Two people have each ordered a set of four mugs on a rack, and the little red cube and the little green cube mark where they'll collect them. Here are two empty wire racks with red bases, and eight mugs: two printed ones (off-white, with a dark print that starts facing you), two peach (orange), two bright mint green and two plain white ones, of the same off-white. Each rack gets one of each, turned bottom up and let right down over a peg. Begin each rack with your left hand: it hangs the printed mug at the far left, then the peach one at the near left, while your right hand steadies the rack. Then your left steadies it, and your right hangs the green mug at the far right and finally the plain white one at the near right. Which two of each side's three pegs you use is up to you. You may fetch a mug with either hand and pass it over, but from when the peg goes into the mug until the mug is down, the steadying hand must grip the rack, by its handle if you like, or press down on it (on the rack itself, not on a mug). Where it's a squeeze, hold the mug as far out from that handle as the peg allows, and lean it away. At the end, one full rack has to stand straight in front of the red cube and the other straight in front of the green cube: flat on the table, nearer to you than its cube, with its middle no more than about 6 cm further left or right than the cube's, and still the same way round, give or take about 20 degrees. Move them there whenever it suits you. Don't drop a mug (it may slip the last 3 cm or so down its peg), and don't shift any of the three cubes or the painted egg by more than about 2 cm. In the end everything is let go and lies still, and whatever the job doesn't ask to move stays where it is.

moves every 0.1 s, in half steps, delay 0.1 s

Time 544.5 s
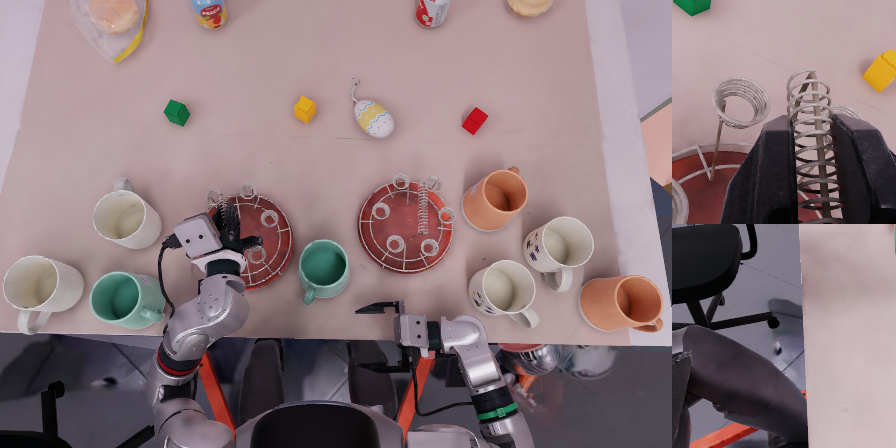C575 R511702251403525496499511599084e568683207 L458677302488535593591467524014e439687232

hold
hold
hold
hold
hold
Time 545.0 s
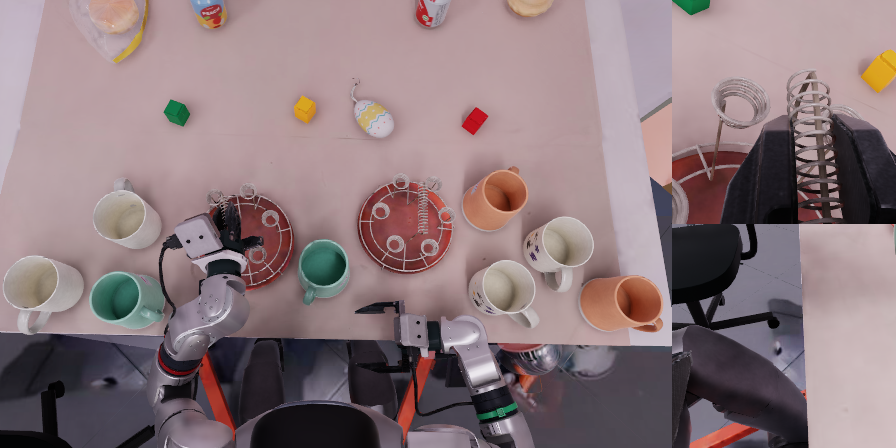C575 R511702251403525496499511599084e568682207 L458678302489535593591466524014e439688232

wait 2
R501478503 L500500500500500500522
R501456506502502501500 L500500500500500500522
R501430506 L500500500500500500517
R501418503
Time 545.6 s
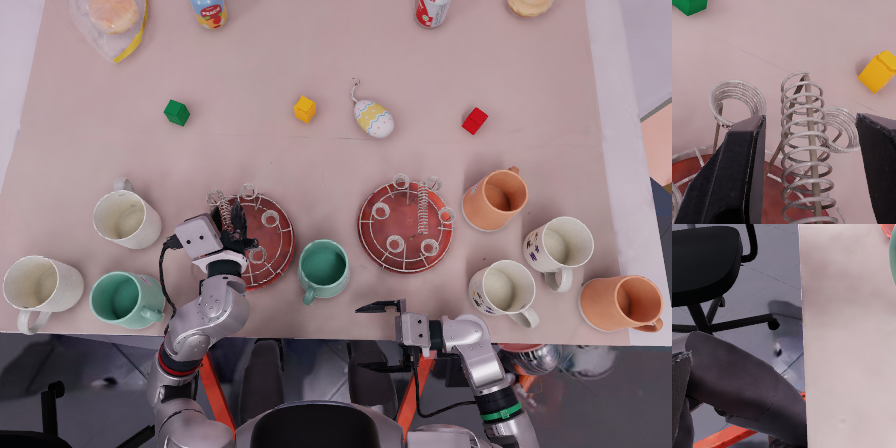C575 R511697251403525497499511599084e569681208 L459677302489535593591466524034e439688232

R500432500
R524460507498510492500 L492478502
R550486515498520482500 L483456503
R570504522497526476460 L472452498504510501500
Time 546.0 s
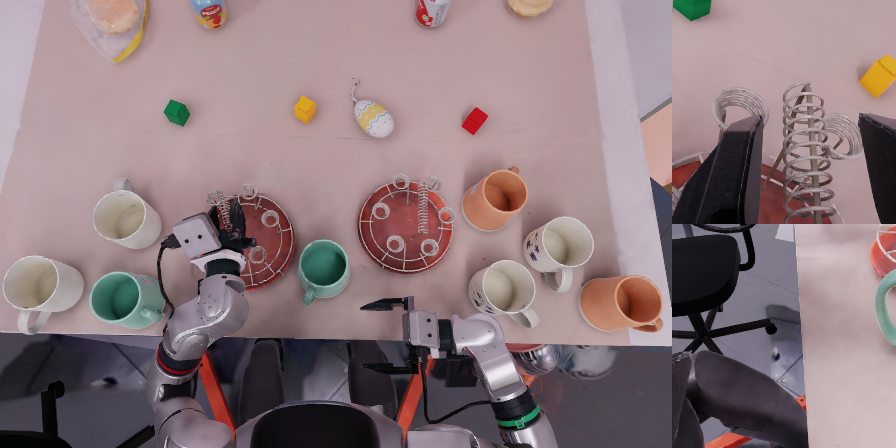C575 R512688251403525498501512599084e573676208 L458676302488535593591466524035e439687233

R576512524500528476460 L460464491508516498500
R582514523498530474471e512458469 L459480481513524499519
R584512519498530472490e511456471 L467488477516526501519
R583496524502530472500 L467492467517526504510
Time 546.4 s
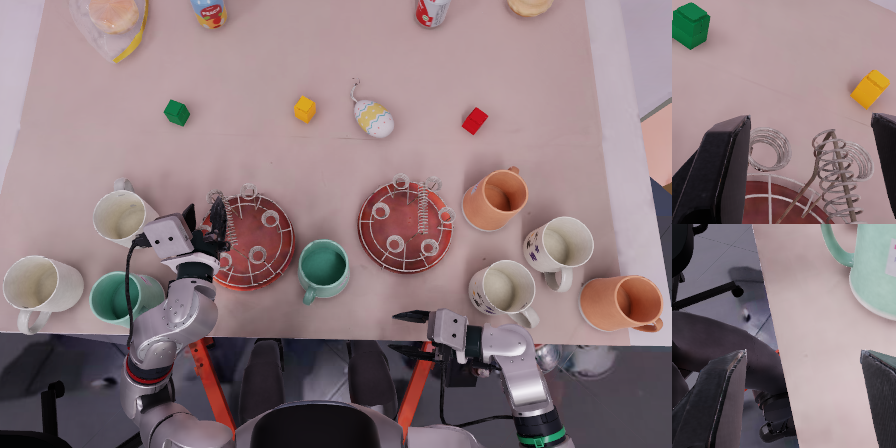C575 R526691253410542514521515597042e576668201 L451670300498530595593465513049e431683228

R582484525503530475500 L462488464514524507500
R587480526499528473500 L451484454512520508500
R589478526498528472500 L445480450510518507500
R562482519501518481500 L459482464508512506500
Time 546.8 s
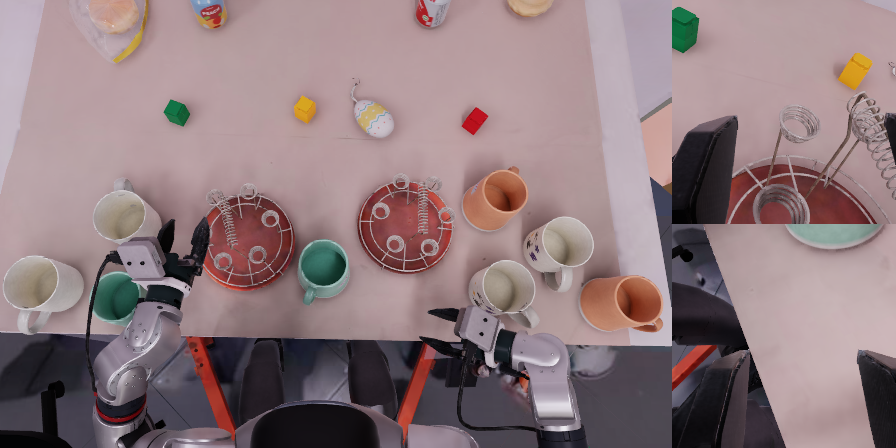C575 R540690257421556527539511591040e577662197 L445671293512525596594467497054e426681213

R559484517501516481500 L456484465504508505500
R565486516499516480500 L449492455499506504500
R570488515496518478500 L442496450495504504500
R572486516498518479500 L446492445494504501500
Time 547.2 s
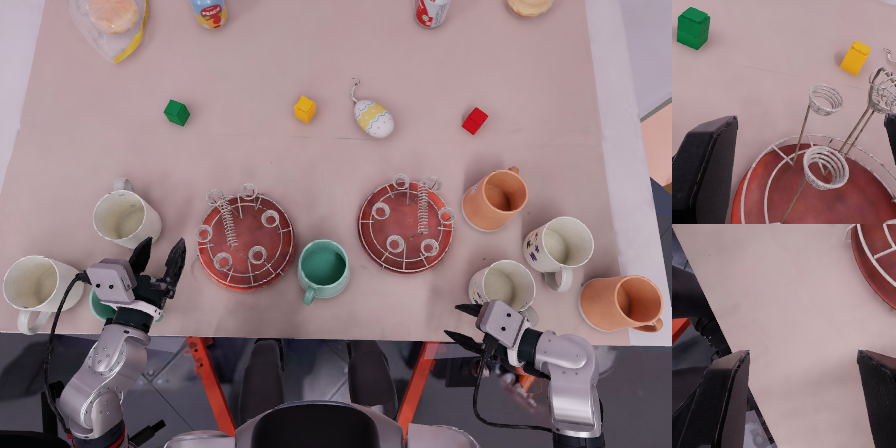C575 R549688258429563532547508588040e578658197 L438670286517524596595469491054e424678204

R575484515499518477500 L447492439490504500500
R573484514499518477500e504464505 L448494437490504500500
R555486512500514483500e505466503 L466490457494504498500
R545484512502512487500 L472488463496502499500
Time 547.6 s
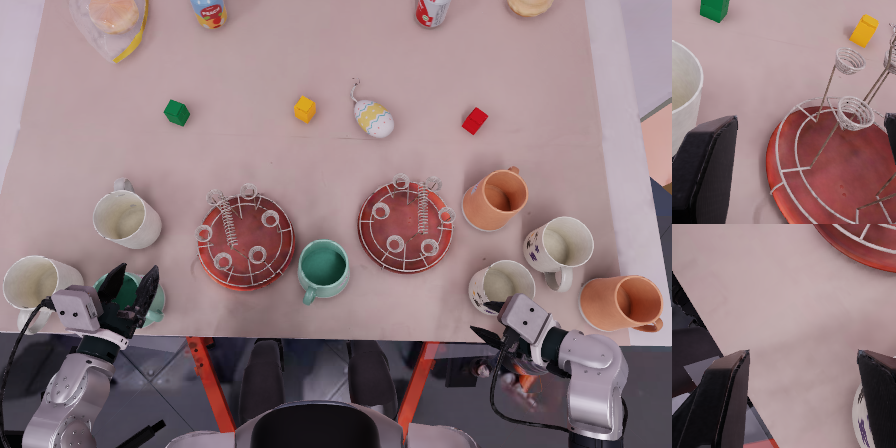C575 R561686260441573535556505583040e578654198 L429670275520530593594469490054e424673194

R540478516502510490500 L477490462494502498500
R541482511501510488500 L477490462493502500500
R539486507500510490500 L482490470493502500500
R534488507501508491500 L484492474
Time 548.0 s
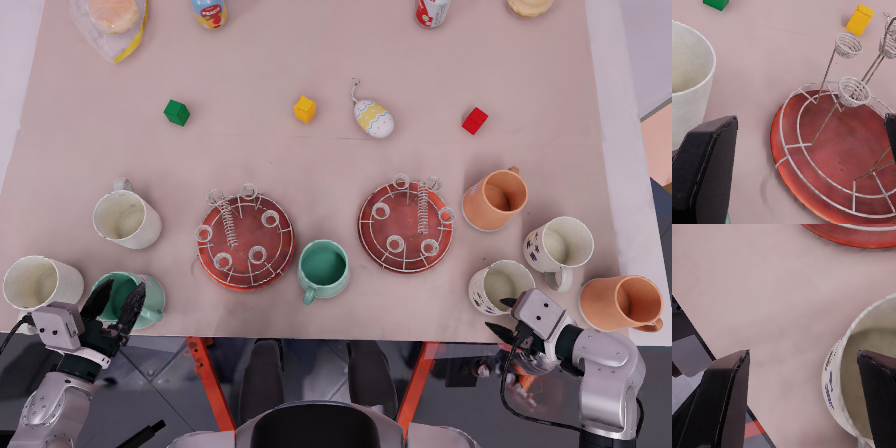C575 R566684261447576537560502580040e579650199 L426668269523532592594467488054e424670190

R529488508501506491500 L486494478496500499500
R525488505501506491500e501478503 L486494481
R525490505500506493500e499476502 L485496483494498498500
R523486509503506495500 L487496484
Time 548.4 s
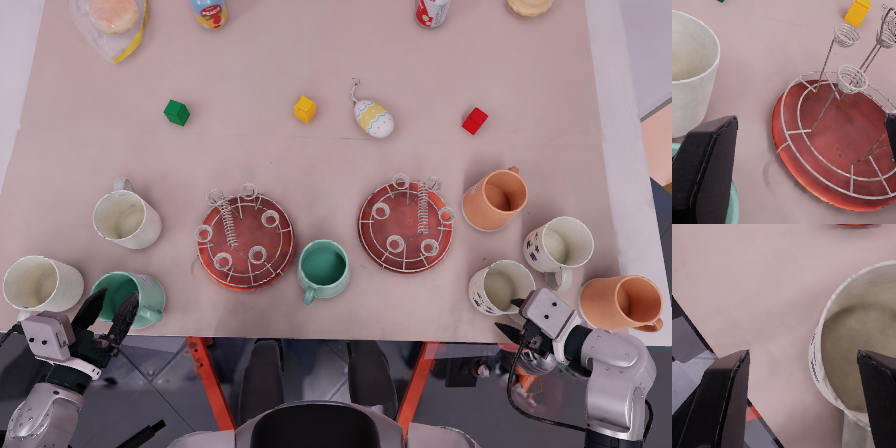C575 R570684261451579537562502579040e579648199 L425668266524534591594467488054e425669188

R521482512506506495500 L488496482
R516488509503506495500 L492494487497500498500
R513490506502504497500 L491498492
R513492506 L493500495
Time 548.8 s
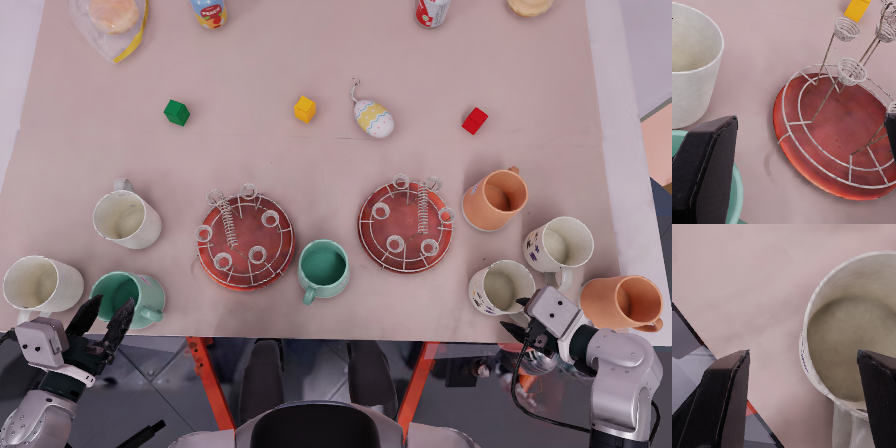C575 R571683261452579538563501578040e579647199 L424667264524535590593466488054e425667187

R511492505 L493500495
R510492507 L495500497
R508494506 L493500495
R509494504 L494498498
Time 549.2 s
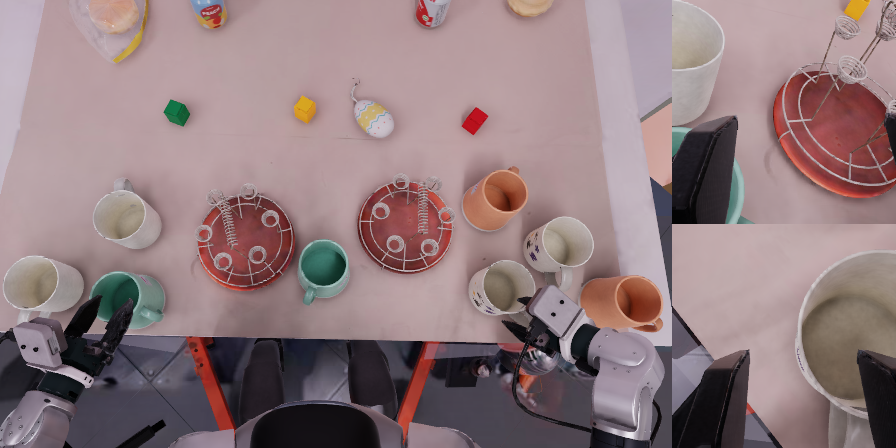C575 R572683262453580538563500577040e579646200 L423667263524536590593466488054e425667187

R506496502
hold
hold
hold
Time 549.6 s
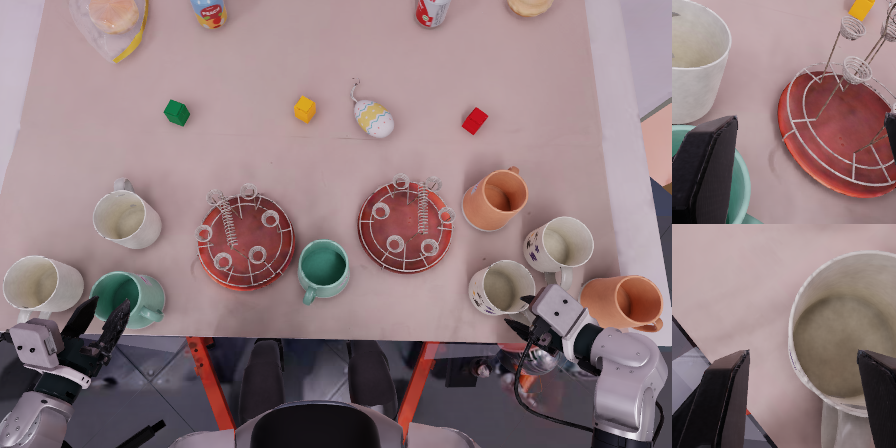C575 R573682262454579540564499577040e579646200 L422667263523536590593466490054e424666187

hold
R492512504501504498500
R487524508501508498500
R478540511498512499500
R472548512498516503500
R472550512498512503500
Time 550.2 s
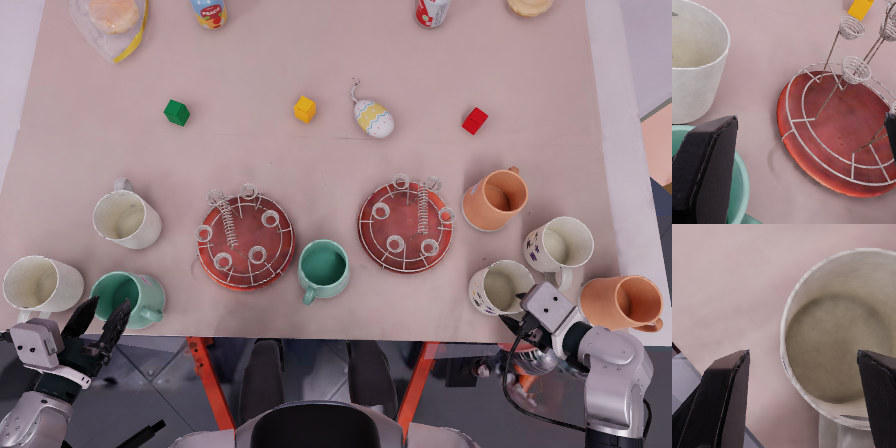C575 R571686264458580543568497573040e579647200 L423667263524536590593466489054e424666187

R476548510498506503500
R482542509
R487528505
R488522504
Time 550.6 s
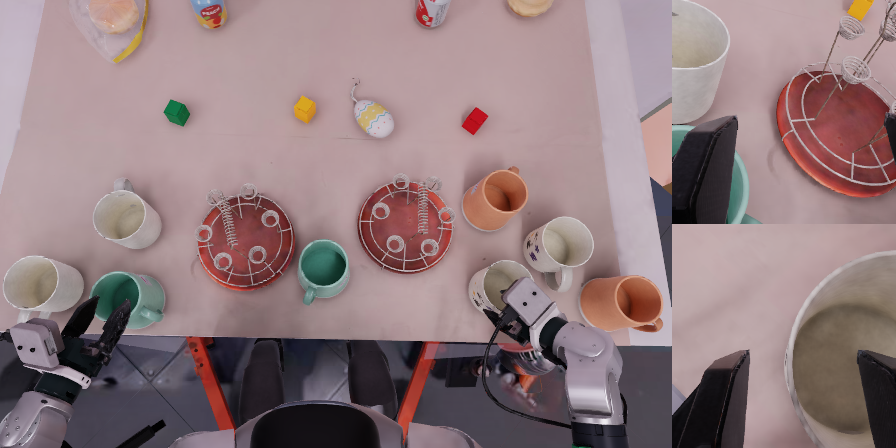C575 R568693266460580544571497570040e579649201 L423667263524536590593466489054e424666187

R491520503
R489520505
R489518505
R489518505
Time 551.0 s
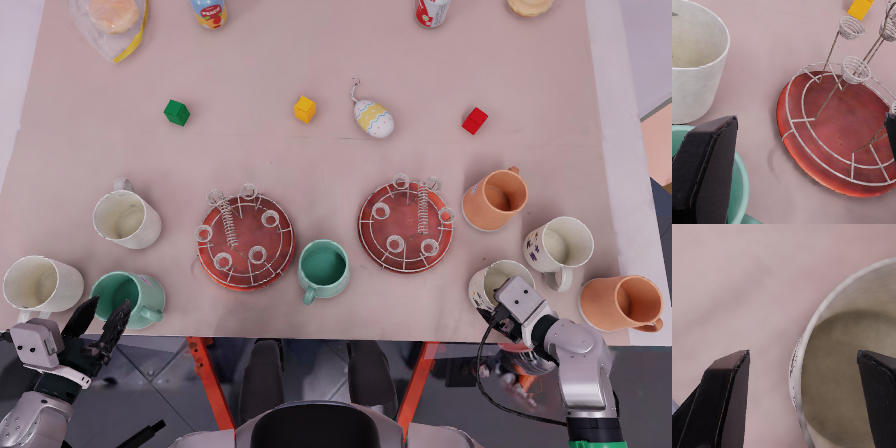C575 R567696267459580544571497571040e580649202 L423667263524536590593466489054e424666187

R491518503
R491518503
R492512502499500502460
R496506499499500502460
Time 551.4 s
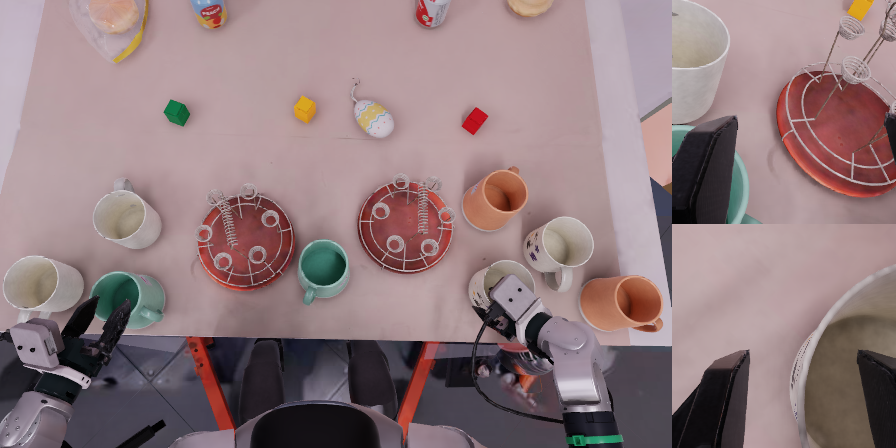C575 R566699268459580544571497571032e580650203 L423667263524536590593466489054e424666187

R496502499499500502476
R496502499499500502491
R496502499499500502491
R494502498498500503491
R496502499
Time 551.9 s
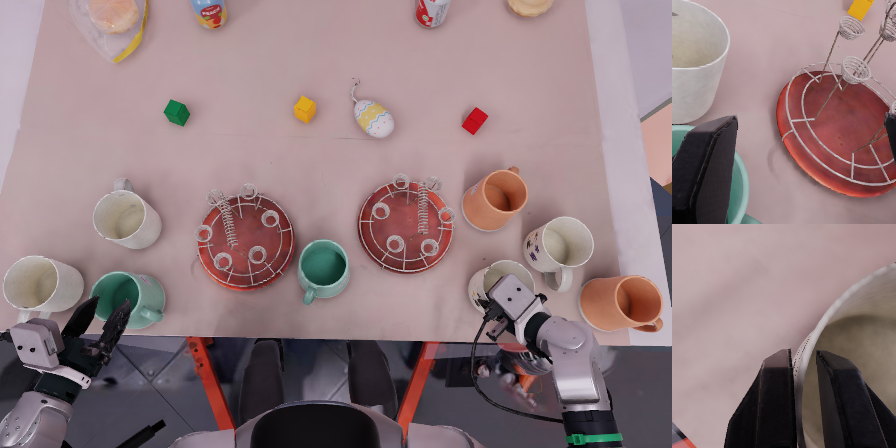C575 R566699268460580544571497570009e580650204 L423667263524536590593466489054e424666187

R497502498
hold
hold
R499476502500498500491 L505500503502504497500
R498450503 L509498504503506495500
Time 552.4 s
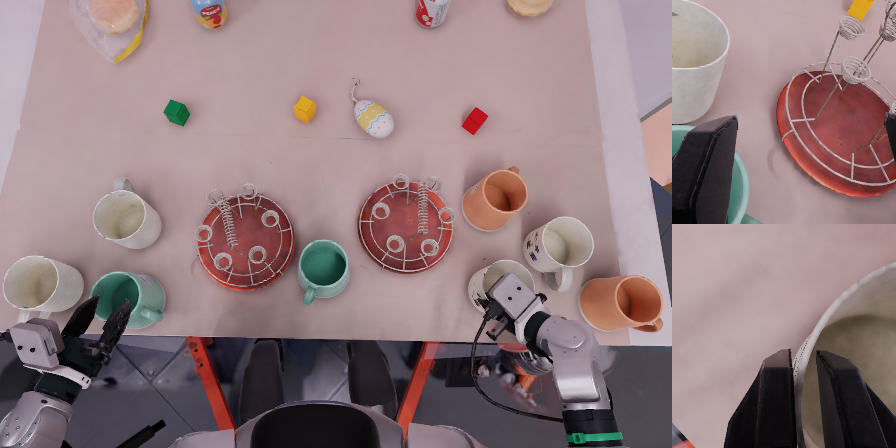C575 R566699268459580543571499570009e580649204 L423667263524536590593465489054e424666187

R497422515512500504491 L512498508505508493500
R493406531527500507491 L513496509507508493500
R495432525523502506491 L507498507505506496500
R492442529526502511491 L510498507505506493500
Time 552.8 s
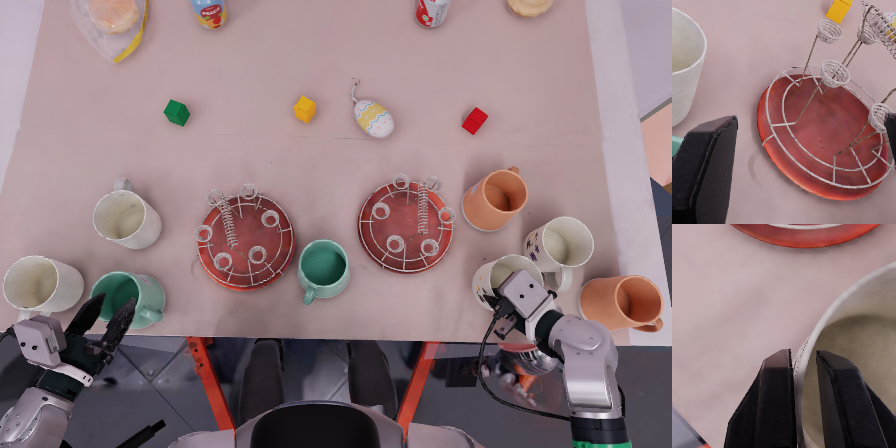C575 R565690269457578546572499570009e580648203 L425666264529533590591462484054e424667188

R488440535535502517491 L512498508506508492500
R486432541543504522491 L516494511508512488500
R486430541543504522491 L519494511508514488500
R488432538543504522491 L519496511508514488500
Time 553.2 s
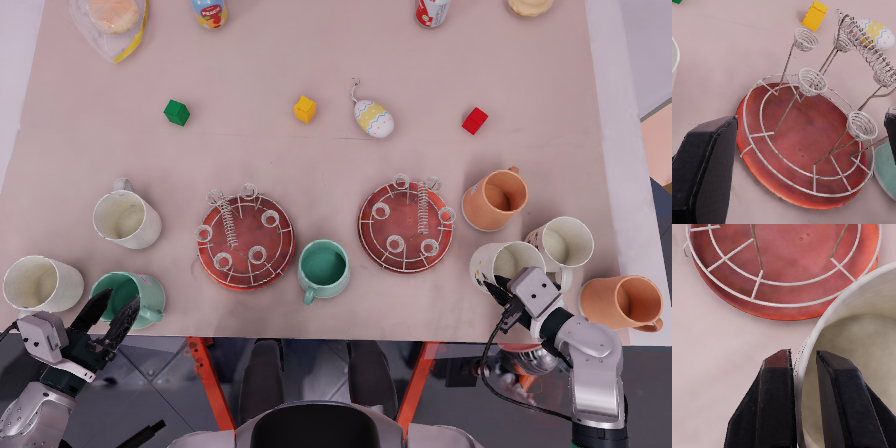C575 R563681274450565558573495568009e579651201 L427666265536528589588458478054e424668189

R486434534542502524491 L520494509508514488500
R488434531542502524491 L520494509508514488500
R488432528543502525491 L521494508509514487500
R485432526542500527491 L521494508509516487500
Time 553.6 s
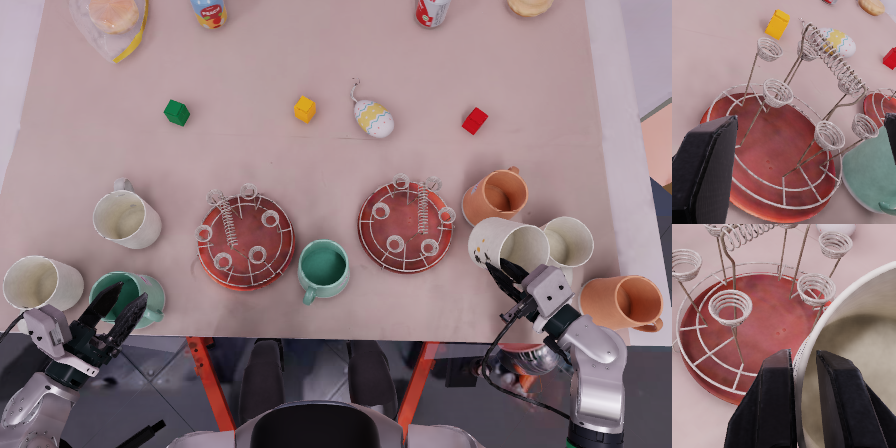C575 R561670280444538573576490564009e579658201 L431664267546520586582452467054e424670191

R480434522539498527491 L520496506509514487500
R475434519538496529491 L521498505508514488500
R473434515538494529491 L522496503509514487500
R463434511537490531491 L522494503509514487500
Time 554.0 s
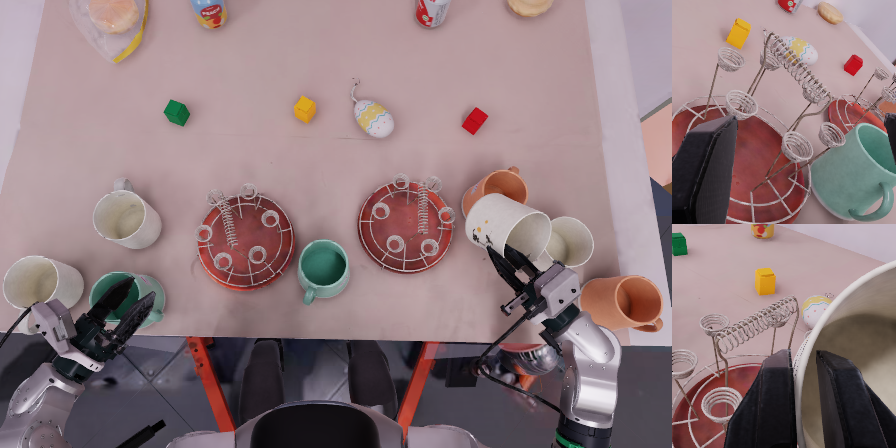C575 R558660284439511579578491562009e578664203 L435663268555512582574448457054e424672193

R455436508536488530491 L520494502509514487500
R444440503532484532491 L520494502509514487500
R435440499530480531491 L522496500510514485500
R428444491527476531491 L523496502510512485500
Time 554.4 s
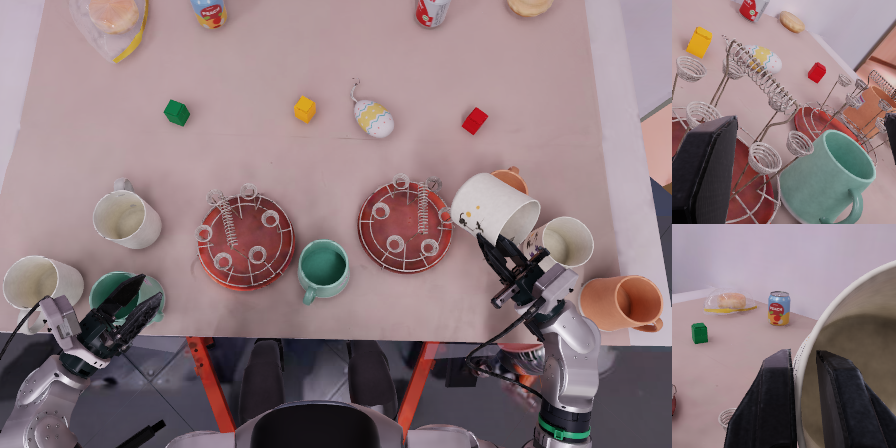C575 R551651286435484574576494565009e576671207 L438662268563502578566445449054e424674195

R421446487526472530491 L523496502509512487500
R445462488518480520491 L517496500506510492500
R442466482512478518491 L516496499506510492500
R436466477511476520491 L517496500507510490500
